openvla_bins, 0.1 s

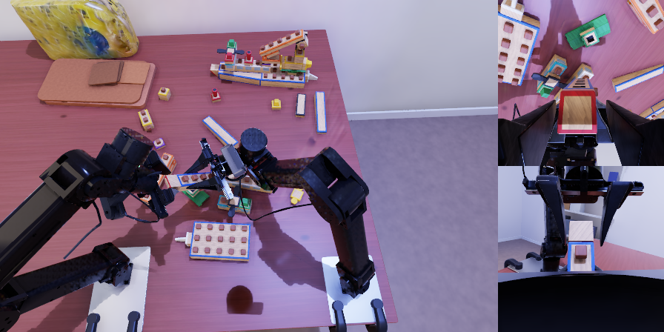R -150 37 742, -89 39 -25, -44 -86 25, 31. L -181 38 702, 36 11 93, -43 -86 27, 50. Camera 851, 0 -47 -88

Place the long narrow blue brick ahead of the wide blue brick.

128 128 128 128 128 128 0 123 126 119 129 129 132 145
